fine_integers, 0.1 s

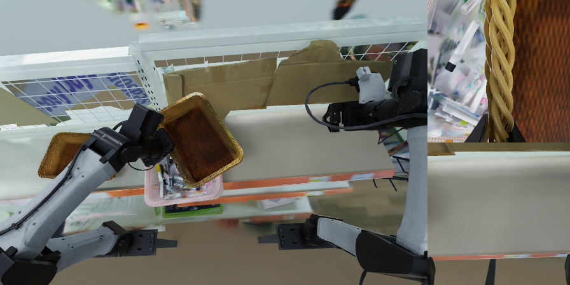R 271 -350 314, 48 1 -88, 3 -100 0, 98. L 263 139 189, 37 -26 -89, 43 -80 41, 13. Camera -16 -4 790, 44 0 -90, -4 -100 -2
27120,-34994,31366,-30359,-407,-7774,9820,26278,13873,18897,26496,7250,4189,1262

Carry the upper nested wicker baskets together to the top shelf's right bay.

27123,-34988,31376,-30356,-413,-7780,9820,27783,11329,18292,26995,6666,4293,0
